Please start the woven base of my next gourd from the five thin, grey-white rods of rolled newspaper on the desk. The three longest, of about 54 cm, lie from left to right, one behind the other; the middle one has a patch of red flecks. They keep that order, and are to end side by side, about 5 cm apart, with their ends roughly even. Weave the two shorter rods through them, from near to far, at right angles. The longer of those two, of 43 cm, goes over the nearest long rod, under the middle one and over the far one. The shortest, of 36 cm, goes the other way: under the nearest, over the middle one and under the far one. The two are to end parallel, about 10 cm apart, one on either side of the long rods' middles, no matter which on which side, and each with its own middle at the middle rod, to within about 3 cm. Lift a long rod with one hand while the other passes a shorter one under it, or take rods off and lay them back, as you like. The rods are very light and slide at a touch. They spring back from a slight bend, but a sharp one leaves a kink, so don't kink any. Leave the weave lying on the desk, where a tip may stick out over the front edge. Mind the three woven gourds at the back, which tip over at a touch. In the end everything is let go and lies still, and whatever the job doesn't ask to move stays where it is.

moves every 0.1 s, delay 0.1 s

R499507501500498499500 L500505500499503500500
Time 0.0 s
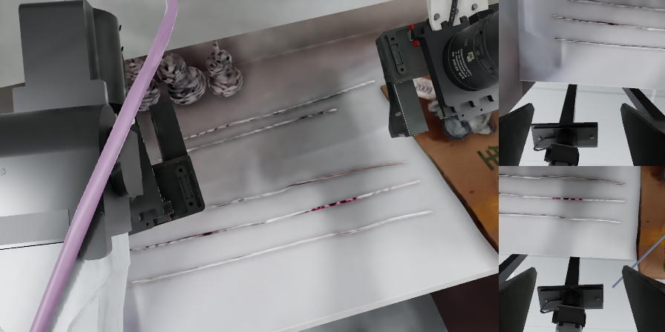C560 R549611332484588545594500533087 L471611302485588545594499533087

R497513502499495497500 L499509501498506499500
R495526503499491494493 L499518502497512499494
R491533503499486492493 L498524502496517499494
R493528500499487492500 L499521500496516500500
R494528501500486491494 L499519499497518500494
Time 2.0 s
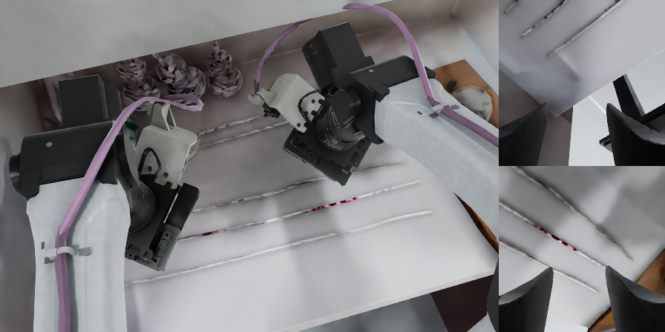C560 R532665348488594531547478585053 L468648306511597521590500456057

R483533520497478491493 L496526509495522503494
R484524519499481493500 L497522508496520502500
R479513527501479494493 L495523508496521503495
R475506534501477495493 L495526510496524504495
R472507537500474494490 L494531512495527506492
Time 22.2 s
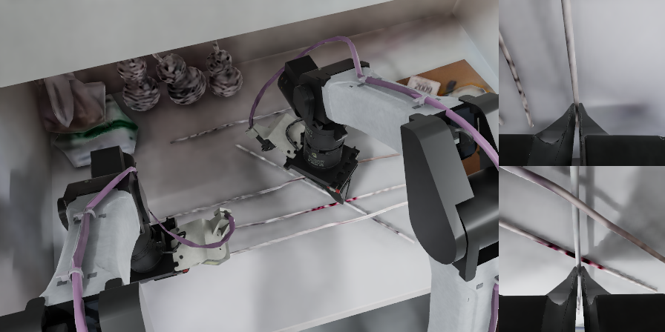C560 R537683341506600496561499579003 L462683308518598502519499402003

R485496483502528503498 L499499500500499502498
R484498483502528502498 L499498500500499503498
R483499484502527502498 L499495500499499506498
R482499486503525502498 L499494500498499508498
R484497489503520502498 L499494500498499508498
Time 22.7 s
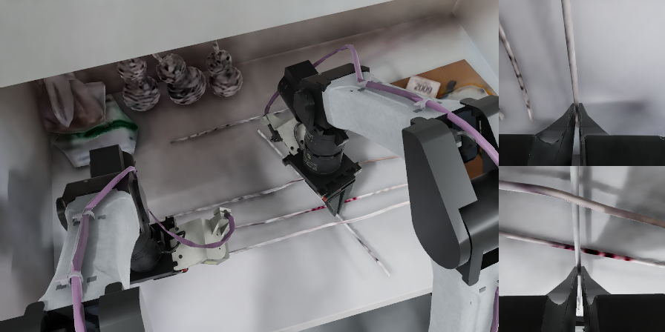C560 R533684336505600495584499554003 L461681308515599502519499402003

R485497491503518502498 L499495500498499508498
R485497491503517502498 L499494499498498509498
R486498491502516502498 L499494499498498509498
R487497491502514502498 L499494499499498508498
R488497492503512502498 L498495499499498508498
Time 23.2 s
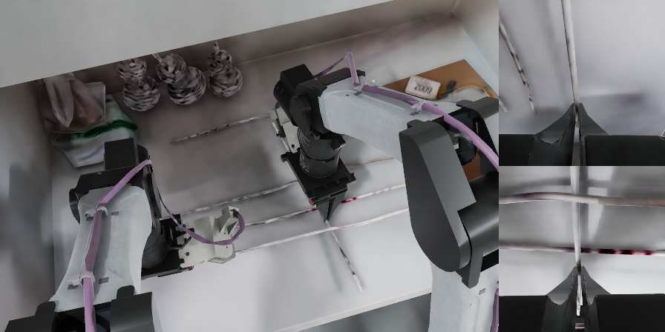C560 R530685335504600495594498535003 L462679308508600501519499402003

R490497493502508502498 L499497500499498506498
R492496494502504502498 L499498500499499505498
R493495495502502502498 L499499500499499503498
R494495495 L500500499499499503498
R494495495
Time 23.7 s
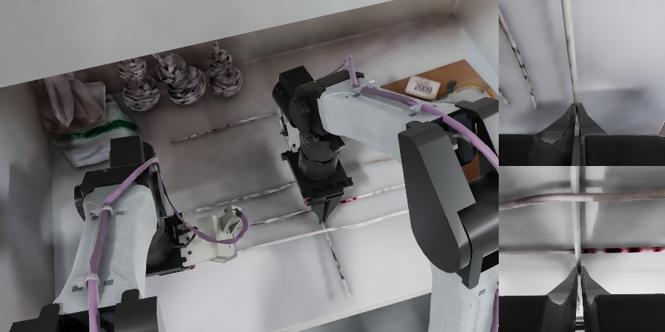C560 R529685334503600495596498528003 L461678308505600500519499402003

R494495495
R495496496
R497498498
hold
hold
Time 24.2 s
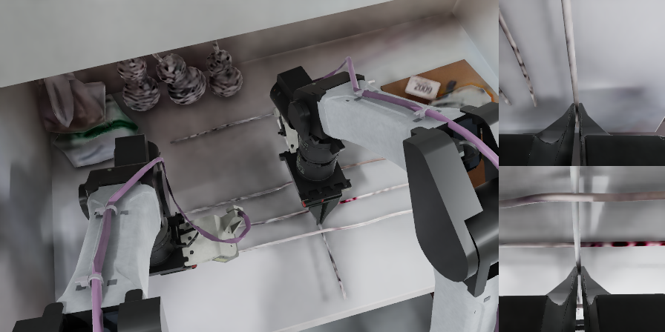C560 R528684333502600497596499528003 L461678308502600500520499402003

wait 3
R500501500 L500503499
R499502500499498500498 L501506499500499500498
R499505500 L501511499
R499507500498497499498 L501517497499497499498
R500508500498497499498 L501523493497498499498
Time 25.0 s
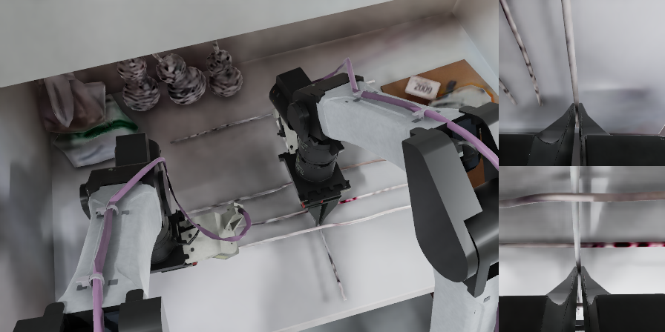C560 R527684333501600497596500528003 L461679310502600503521503402003

R500509500498497499498 L502528490495498499498
R501509500498498499498 L502527489494499499498
R502509499497498499498 L502524488494499499498
R502509499497498499498 L502518490495499499498
R502509499497498499498 L502514490496500499498
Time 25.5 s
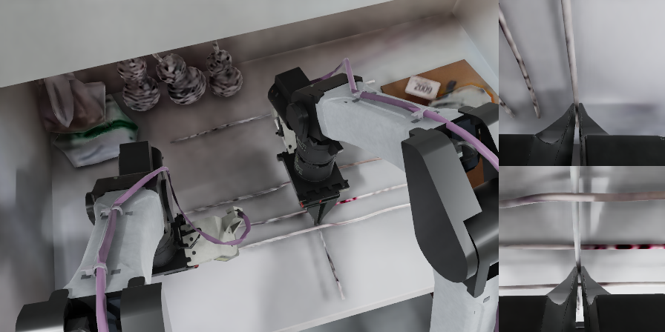C560 R527684333501600498596500529003 L461684310502600503522503403003

R502509499497498499498 L502513490496500499498
R502508499498498499498 L502513490495500499498
R501504500 L502512491496500499498
R501502500 L502511491496500499498
R501502500499500499527 L501510492496500499527
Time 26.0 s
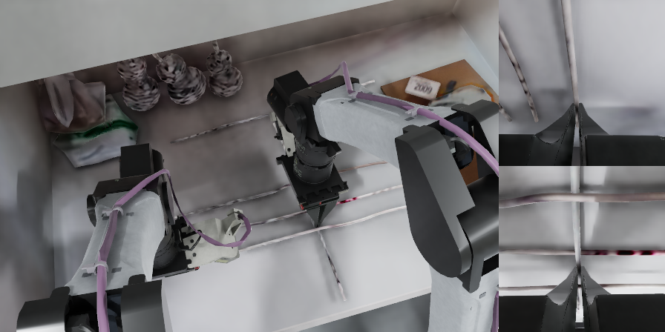C560 R527686333502600496595500531003 L461685309502600502522501403003

R501502500499500499527 L501506495497500499527
R501501500500500500519 L501503498499500499519
L500501498
R501499501 L500501499
R501499501
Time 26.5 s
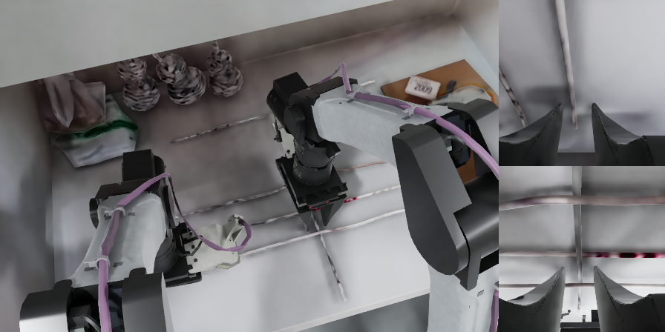C560 R527687333501600495595500531028 L461687307502600499522499403028

R501494502 L500495501
R500490504 L500491501
R499480508 L501480502
R497471513502502500500 L500469503
R496472521504507502500 L499463509505497500500
R497477524505512503500 L497459515508494501500
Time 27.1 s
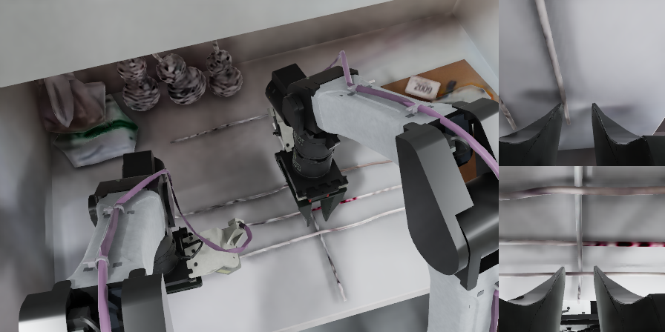C560 R526681335501600495595500531029 L462683304504600493523493403028

R501486527506519504500 L497467512507487502500
R503493528505524505500 L496475509506481502500
R503497529505527506500 L496482505506476502500
R500498531506529506500 L495484503505473502500
R498497531507529506500 L494485503505471502500
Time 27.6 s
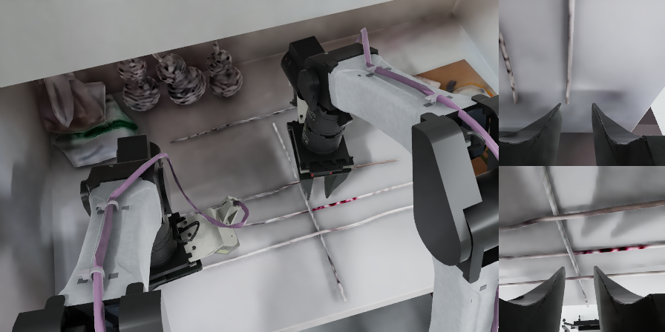C560 R528679345497600502600503507029 L462678304503600495541494409028

R498497531507530506500 L492485503505469502500
R499497531507530506500 L492485503505469503500
R500498532507530506500 L492486502505469503500
R499498534505530505500 L492487503504469503500
R499497535503531505500 L491487503504469503500
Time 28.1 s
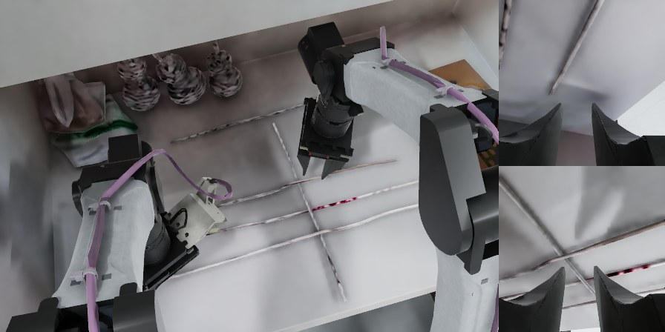C560 R527680355494599513597509476029 L461678302503600496571495429028

R499498537502531505500 L491487503504469503500
R499498537501532506500 L491488501503469503500
R499498537501532506500 L491489501503469503500
R499498536500532506500 L490489502503469504500
R499498536500532506500 L490489502503469504500
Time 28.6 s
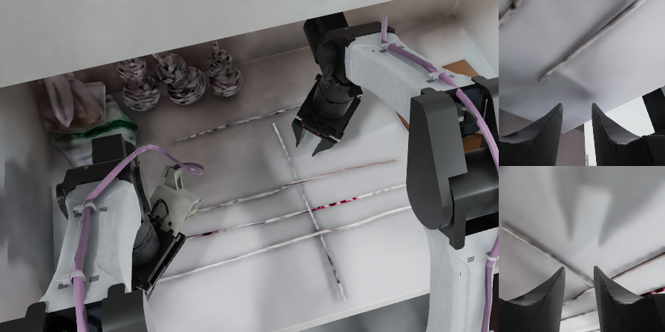C560 R526681369493598517582515445029 L460677300503600497591496459028

R499498536500532507500 L490489502503469504500
R498499536499532506500 L490489502503469503500
R496499536497532505500 L490489502503469503500
R494500536495531504500 L491489502503471503500
R494500534495528503500 L492489502502474504500
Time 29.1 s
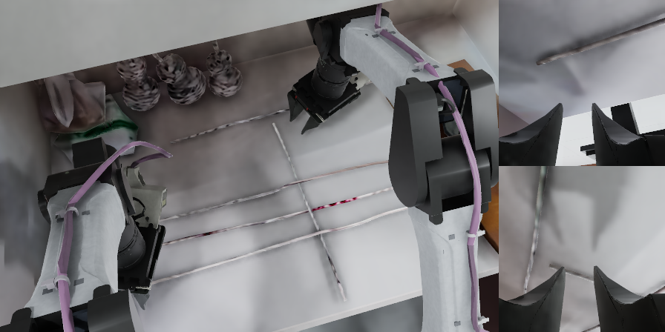C560 R523682382494599515558516420029 L459677298503600497600496494028

R496500528497524502500 L492489503502479504500
R497502523498520501500 L492489504503483504500
R498502519498516501500 L491490505503487504500
R499504517499513501500 L491490505503489504500
R500506511500510500500 L491490505503493503500
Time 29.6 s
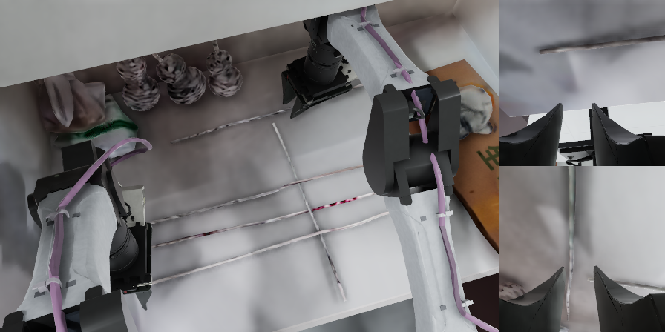C560 R520684390495599511540512409029 L459677297504600497599497514028

R501507506500507500500 L491490505503495503500
R502506504500506500500 L491490505503497504500
R503507502499505500500 L492490506503498504500
R503509501499504499500 L492490506503498503500
R503511500498504499500 L493490505503498503500
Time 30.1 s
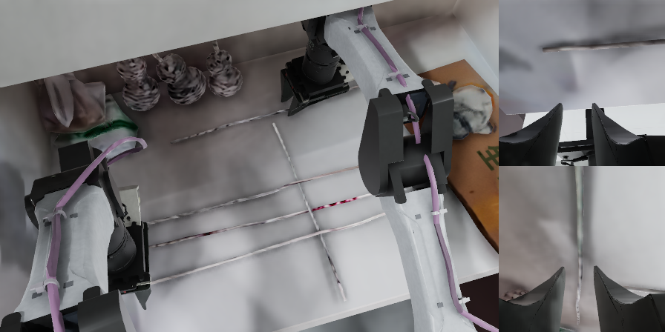C560 R520685392495599512536513408029 L458676298503600497599498517028

R503511499498503499500 L494492504503499503500
R504509499498503499500 L497494502
R504508499499503499500 L498496502
R503507499498503499500 L499498501
R504507498498503499500
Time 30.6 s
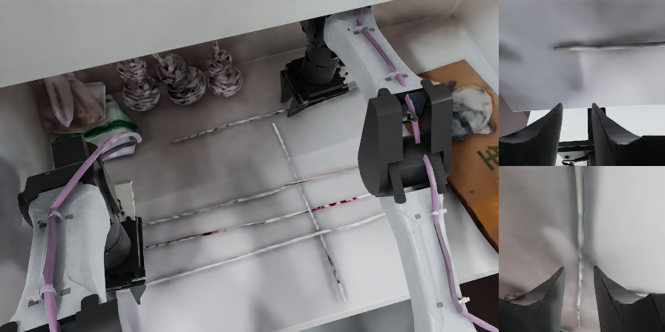C560 R520686392495599512536513408029 L457674299500600499598500518028

R504507498498503499500
R504507498498503499500
R504507498498503499500
R504507498498503499500
R504509498497503499482
R504510498497502498482
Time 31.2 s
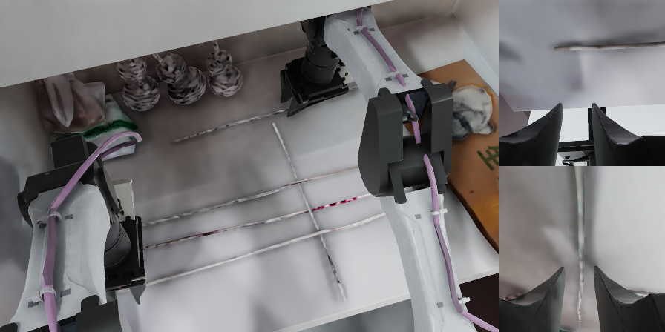C560 R520686392495599512535513407025 L457674299500600499598500518028

R503509499497502498490
R503508501
R503508501499502499488
R503508501499502499488
R503508500
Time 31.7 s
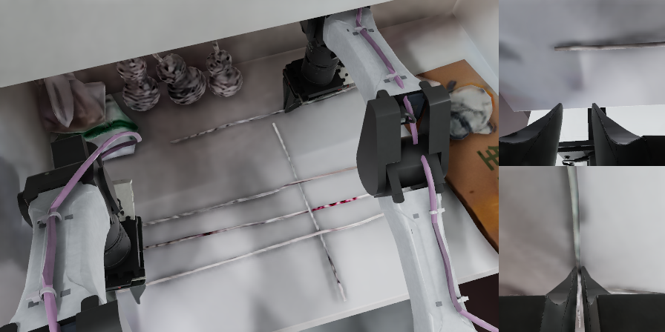C560 R520687391495599510535511407003 L457674299500600499598500518028

R503508500
R503508500
R503505499
R503503499
R504497498500500499498
R504491497501500499498
R504485495502500499498
R505480494
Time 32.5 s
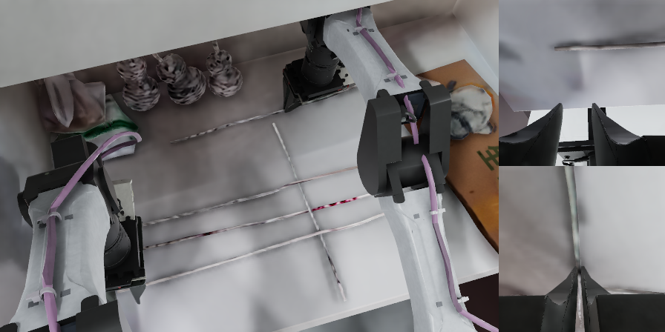C560 R520687391495599511534512407003 L457674299500600499598500518028

R505478494502500500498
R504476497503500500498
R503476499504500500498
R503476501504500500498
R502476501504500500498
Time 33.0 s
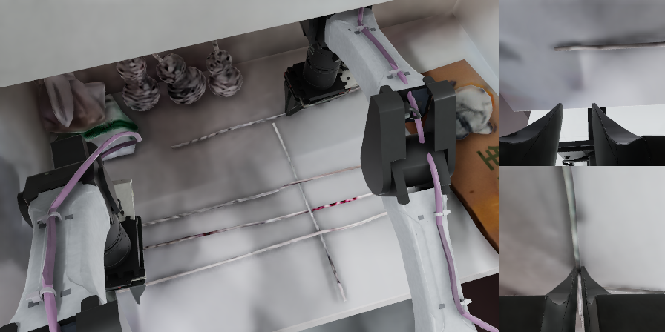C560 R521687389496599509533510406003 L457674299500600499598500518028

R502476502505500500498
R502476502505500500498
R502476502504500500498
R501476504505500501498
R500478505505499501498
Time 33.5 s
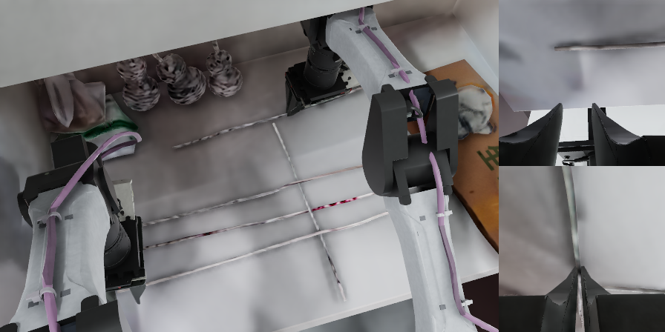C560 R521685389496599510533511406003 L457674299500600499598500518028

R500483503504499501498
R500492501
hold
R501505499
R501505499
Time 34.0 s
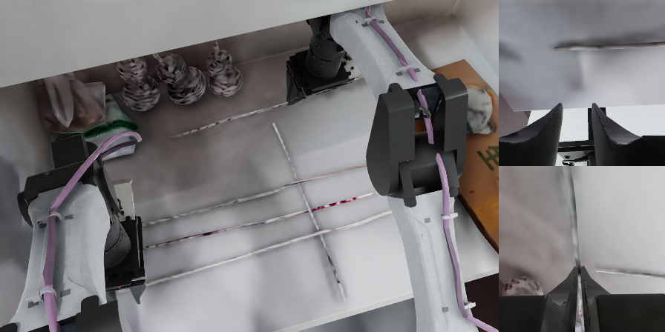C560 R521679390495599514533515407003 L457674299500600499598500518028

R501505499
R500505499
R499505498
R499505498
R499504498
R499504499
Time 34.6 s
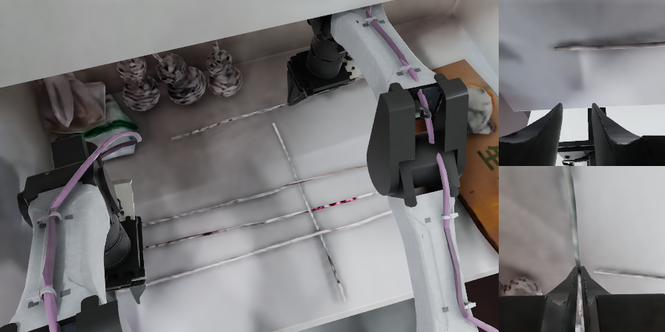C560 R521680390495599514534515407003 L457674299500600499598500518028

R499503499
R499503499
R499503499
R499503499
R499503500
R499502500
R499502500
R498502494499497500498
R497502487498495500498
R494500474498489499498
R491490467500483499498
R490479474503485500498
